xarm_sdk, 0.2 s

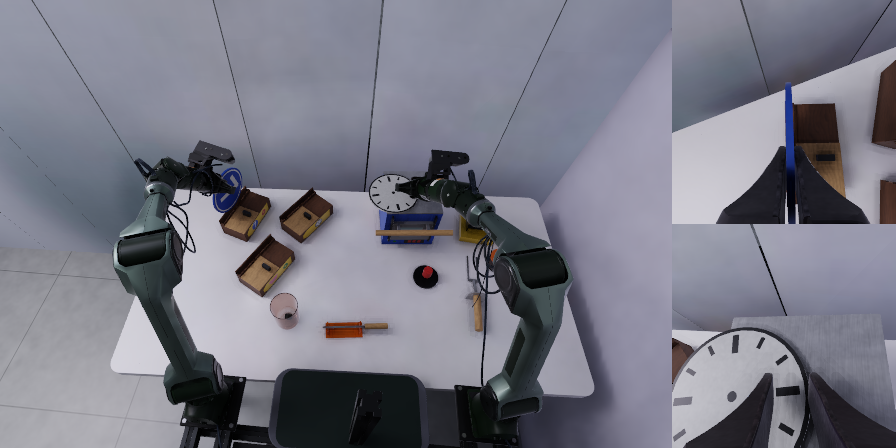R 524 -160 188, 67 26 -70, 16 -97 -20, 26. L 520 373 176, 57 -23 -79, -35 -94 1, 5. Camera -146 17 981, 56 3 -83, 5 -100 0
right.set_servo_cartesian([524.5, -160.3, 188.0, -164.0, -43.4, -1.6])
right.set_gripper_position(219)
left.set_servo_cartesian([519.5, 372.7, 175.8, 179.0, -37.8, -20.1])
left.set_gripper_position(41)

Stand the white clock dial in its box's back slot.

right.set_gripper_position(214)
left.set_servo_cartesian([522.7, 373.2, 169.9, 180.4, -37.9, -21.1])
left.set_gripper_position(0)
